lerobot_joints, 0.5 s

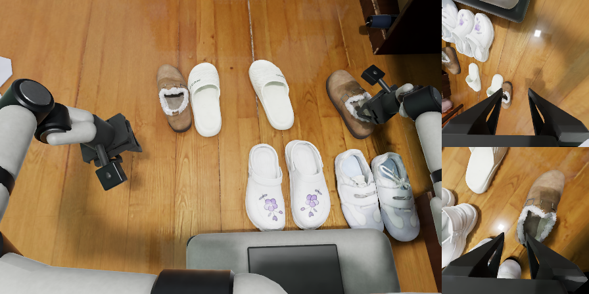R joints -10 25 -5 -92 -25 54 -62, 524 -278 129, 29 28 -91, 58 -81 -7, 40. L joints -58 74 -64 -81 -51 -67 -18, 357 348 294, 0 -33 -94, -32 89 -31, 48. Camera 75 167 977, 39 -3 -92, -5 -100 1
{"right_j1.pos": -10.0, "right_j2.pos": 24.6, "right_j3.pos": -4.7, "right_j4.pos": -92.0, "right_j5.pos": -24.9, "right_j6.pos": 53.9, "right_j7.pos": -62.4, "right_grip.pos": 44, "left_j1.pos": -58.0, "left_j2.pos": 74.1, "left_j3.pos": -64.3, "left_j4.pos": -81.3, "left_j5.pos": -51.0, "left_j6.pos": -67.3, "left_j7.pos": -18.4, "left_grip.pos": 53}

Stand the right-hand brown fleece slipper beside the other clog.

{"right_j1.pos": -8.7, "right_j2.pos": 21.1, "right_j3.pos": 1.9, "right_j4.pos": -89.3, "right_j5.pos": -21.7, "right_j6.pos": 53.2, "right_j7.pos": -60.5, "right_grip.pos": 46, "left_j1.pos": -58.0, "left_j2.pos": 74.1, "left_j3.pos": -64.3, "left_j4.pos": -81.3, "left_j5.pos": -51.0, "left_j6.pos": -67.3, "left_j7.pos": -18.4, "left_grip.pos": 54}
